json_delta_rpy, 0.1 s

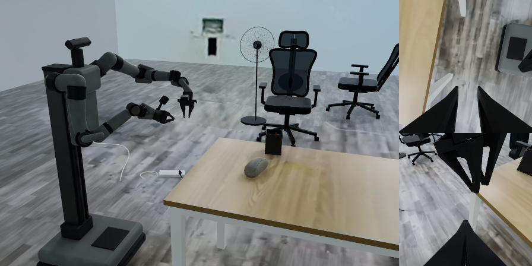R 478 169 184, 55 74 -38, 80 -59 0, 0. L 542 218 190, 7 -38 -92, -99 -16 -1, 24. Base. Camera 1208 -1694 830, -28 90 -34, 96 30 0

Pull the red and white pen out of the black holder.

{"base": {"forward": 5.1, "left": 0.8, "turn_left": 0.0}}
